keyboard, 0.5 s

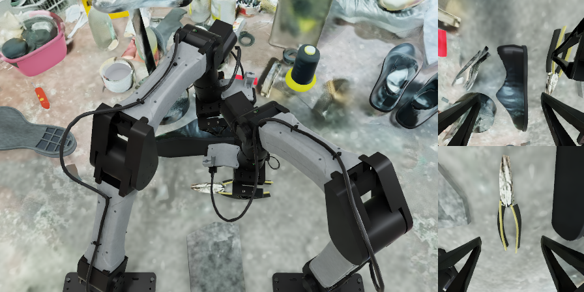R 67 804 359, -10 100 0, 6 1 100, 98. L 2 750 498, 17 99 1, 7 0 -100, 98. Camera 881, 1 88 48, 100 -1 0

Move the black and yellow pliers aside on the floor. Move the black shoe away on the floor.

R> a2 f43 s1 q1 L> f69
